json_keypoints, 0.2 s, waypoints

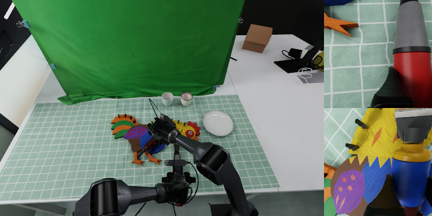R 385 13 50, 32 4 -95, -67 -70 -25, 44. L 185 -78 31, 47 -9 -88, -5 -100 7, 48. Camera -54 5 859, 62 -2 -79, -3 -100 0
{"right": {"points": [346.4, 8.4, 163.8, 406.3, 35.3, 58.4, 363.6, -9.6, 42.2]}, "left": {"points": [127.7, -68.2, 135.9, 183.0, -112.2, 33.2, 186.1, -44.6, 28.3]}}

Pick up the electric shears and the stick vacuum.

{"right": {"points": [346.6, 8.0, 163.9, 416.0, 46.0, 62.2, 353.9, -20.3, 38.4]}, "left": {"points": [128.9, -66.4, 136.5, 182.3, -123.1, 33.9, 187.0, -29.8, 27.5]}}
